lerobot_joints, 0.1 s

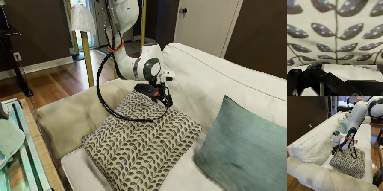R joints 4 55 -9 -105 -20 169 18, 639 -59 314, 16 -19 -97, 2 98 -19, 89. Camera 115 -486 848, 56 61 -56, 76 -65 5
{"j1.pos": 3.8, "j2.pos": 55.1, "j3.pos": -8.6, "j4.pos": -104.9, "j5.pos": -19.5, "j6.pos": 168.9, "j7.pos": 17.7, "grip.pos": 100}

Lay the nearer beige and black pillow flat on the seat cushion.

{"j1.pos": 3.2, "j2.pos": 56.2, "j3.pos": -8.0, "j4.pos": -102.7, "j5.pos": -19.5, "j6.pos": 168.4, "j7.pos": 16.5, "grip.pos": 100}
